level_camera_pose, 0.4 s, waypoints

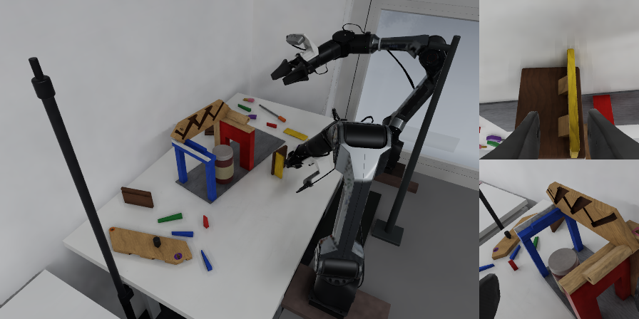R 129 458 964, -87 35 -36, -27 28 92, 88. L 168 684 838, -39 79 48, -76 3 -65, 30. Camera 775, 0 63 78, 100 0 0
R532615491413535464473528592088 L542671459461579548424503435030

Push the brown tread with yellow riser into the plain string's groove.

L541672458459579545426500433029
